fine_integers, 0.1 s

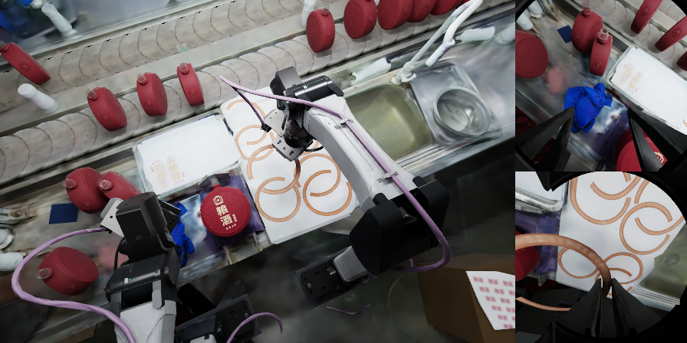R 338 -180 170, 0 -1 -100, 38 -92 1, 13. L 298 209 204, 54 31 -78, 61 -78 11, 73. Camera 151 -3 764, 27 -11 -96, -39 -92 0
33779,-17999,16952,30742,6130,58,1320,29835,20860,20402,-26883,-9789,-9890,7265

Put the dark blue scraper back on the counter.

33763,-17985,16928,30743,6126,56,1022,31665,23778,20855,-26624,-10401,-10050,7384
